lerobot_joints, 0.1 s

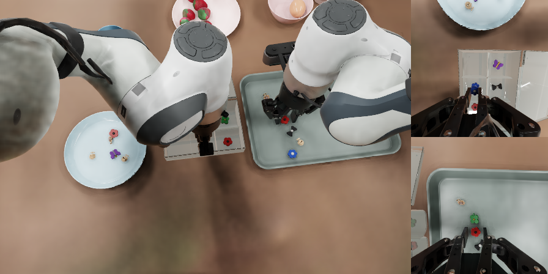R joints 25 30 15 -124 -17 153 51, 418 -151 19, 0 0 -100, 2 -100 0, 35. L joints -44 32 -9 -114 10 144 -149, 380 51 47, 1 1 -100, 100 1 1, 18. Camera 110 74 750, 36 -4 -93, -13 -99 -1
{"right_j1.pos": 24.9, "right_j2.pos": 30.1, "right_j3.pos": 15.4, "right_j4.pos": -123.6, "right_j5.pos": -17.5, "right_j6.pos": 152.6, "right_j7.pos": 51.3, "right_grip.pos": 40, "left_j1.pos": -43.5, "left_j2.pos": 31.9, "left_j3.pos": -8.6, "left_j4.pos": -113.7, "left_j5.pos": 9.7, "left_j6.pos": 144.2, "left_j7.pos": -149.1, "left_grip.pos": 21}

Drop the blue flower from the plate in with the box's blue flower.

{"right_j1.pos": 24.8, "right_j2.pos": 29.9, "right_j3.pos": 15.5, "right_j4.pos": -123.8, "right_j5.pos": -17.4, "right_j6.pos": 152.5, "right_j7.pos": 51.2, "right_grip.pos": 40, "left_j1.pos": -43.4, "left_j2.pos": 33.2, "left_j3.pos": -8.5, "left_j4.pos": -112.7, "left_j5.pos": 8.7, "left_j6.pos": 144.8, "left_j7.pos": -147.4, "left_grip.pos": 1}
